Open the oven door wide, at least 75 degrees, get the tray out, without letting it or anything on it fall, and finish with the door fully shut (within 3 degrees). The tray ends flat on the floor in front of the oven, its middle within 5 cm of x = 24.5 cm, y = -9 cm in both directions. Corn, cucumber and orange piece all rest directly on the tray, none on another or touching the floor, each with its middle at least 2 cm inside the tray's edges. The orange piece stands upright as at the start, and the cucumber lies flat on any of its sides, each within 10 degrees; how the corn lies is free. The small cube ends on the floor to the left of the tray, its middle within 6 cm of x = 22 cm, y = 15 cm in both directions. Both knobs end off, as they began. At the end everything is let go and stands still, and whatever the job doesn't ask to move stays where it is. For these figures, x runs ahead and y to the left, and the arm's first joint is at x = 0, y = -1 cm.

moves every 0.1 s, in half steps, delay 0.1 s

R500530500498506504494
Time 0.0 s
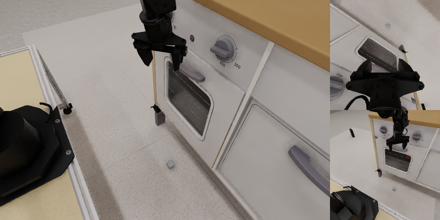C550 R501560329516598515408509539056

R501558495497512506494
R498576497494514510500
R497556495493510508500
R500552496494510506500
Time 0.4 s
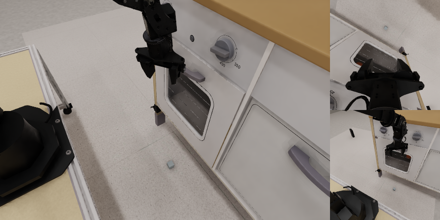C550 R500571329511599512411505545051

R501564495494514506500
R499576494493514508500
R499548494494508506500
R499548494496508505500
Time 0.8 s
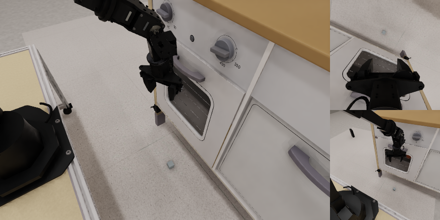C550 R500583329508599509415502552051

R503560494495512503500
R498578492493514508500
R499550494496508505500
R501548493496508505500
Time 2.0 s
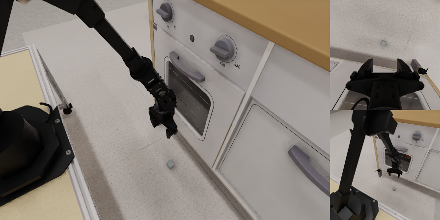C550 R500622329505600503430502572051

R505548497499508498500
R508546498501508497500
R514560501501510495500
R512576500501512495500
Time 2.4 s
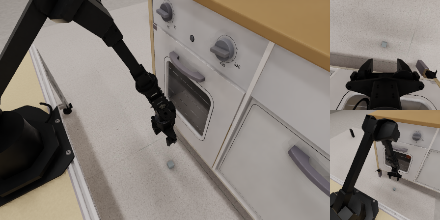C550 R502633330508600503436503576051

R504550500501506497500
R507548501502506496500
R516558504507510492500
R514574504507514492500
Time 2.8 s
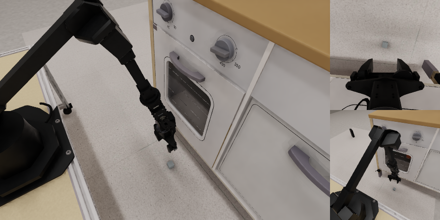C550 R503644331512599505440504580051

R506548499502510496500
R509548500503508494500
R518560503507510489500
R516572504509510488500
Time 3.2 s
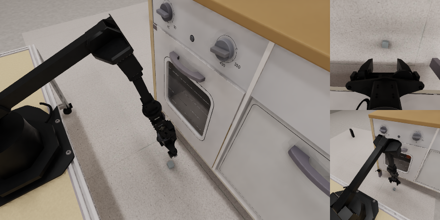C550 R506655332519598508446504584051

R506550499506508494500
R508540502506506494500
R516536504508506491500
R515536505508506491500
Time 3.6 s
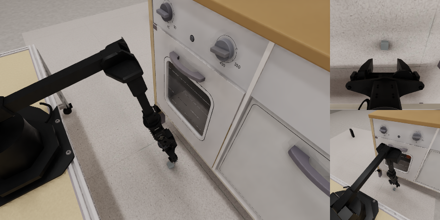C550 R507664333525596511451502587051

R507534501505506493500
R509526500503504494500
R510520501504502495500
R509516500
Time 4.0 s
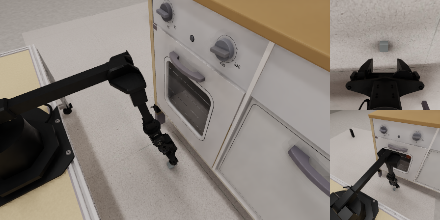C550 R508670333528595514454501589051

R507516501502502496500
R508512498502504496500
R506506494
R502502487498504501500
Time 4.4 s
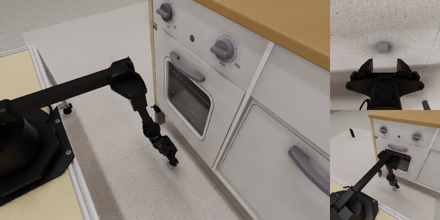C550 R508672334530594515455501589051

R503498489
R504498491
R506498494
R510496497
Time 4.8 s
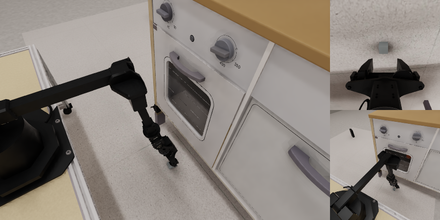C550 R508672334530594514456501590051

R507498496
R509498495
R507498496
R506498494
R506498494
R507498496
R507498496
R507498496
R506498494
R508498493
R504498495
R505498497
R505498497
R503498498
R503498498
R505498497
R505498497
R505498497
R505498497
R505498497
R505498497
R501520495
R498536492
